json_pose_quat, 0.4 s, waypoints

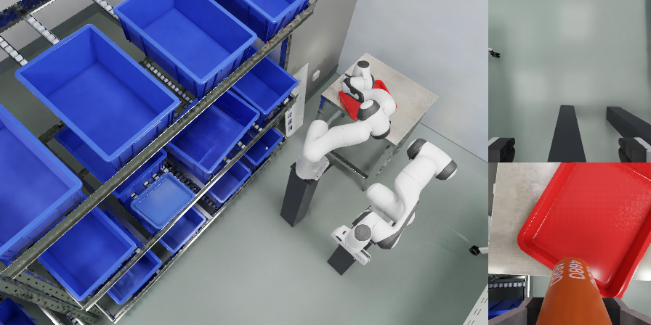R -542 -388 179, -9 -1 -100, -12 99 0, 43. L 320 258 297, -4 -2 -100, 3 -100 2, 78. Camera 1054 320 2104, -33 -36 -87, -74 67 1
{"right": {"position": [-0.542, -0.388, 0.179], "rotation": [0.047, 0.060, -0.997, 0.003], "gripper": 0.043}, "left": {"position": [0.320, 0.258, 0.297], "rotation": [0.010, 1.000, 0.016, -0.018], "gripper": 0.078}}

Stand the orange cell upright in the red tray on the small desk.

{"right": {"position": [-0.636, -0.358, 0.099], "rotation": [-0.105, 0.016, -0.994, -0.003], "gripper": 0.000}}
